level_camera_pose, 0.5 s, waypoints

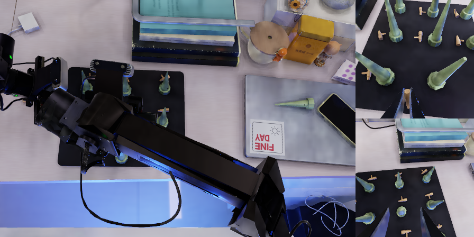R -38 673 318, 20 67 72, 98 -14 -14, 39. L -168 801 373, 77 63 8, 12 -2 -99, 7. Camera 849, 10 92 38, 99 -11 0
R490668330520567572598486486039 L458700343577563508512498401007

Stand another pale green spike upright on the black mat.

R509664333521576562594466510039 L465705343576564510513500401000
